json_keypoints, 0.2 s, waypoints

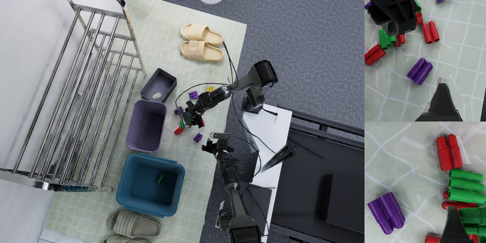R 288 -117 77, 27 17 -95, 66 -75 6, 42. L 150 -30 137, 27 -55 -79, -96 -24 -16, 46. Camera 239 219 1309, 6 -25 -97, -97 -26 0
{"right": {"points": [255.1, -137.6, 190.6, 267.4, -94.2, 75.2, 308.3, -140.6, 78.7]}, "left": {"points": [116.8, 36.9, 231.5, 118.0, -37.4, 131.7, 181.1, -21.6, 142.5]}}

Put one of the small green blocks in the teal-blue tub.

{"right": {"points": [252.1, -139.6, 215.8, 280.2, -112.0, 102.0, 293.3, -127.1, 103.4]}, "left": {"points": [117.4, 37.8, 230.4, 118.8, -36.8, 131.1, 180.7, -21.7, 141.6]}}
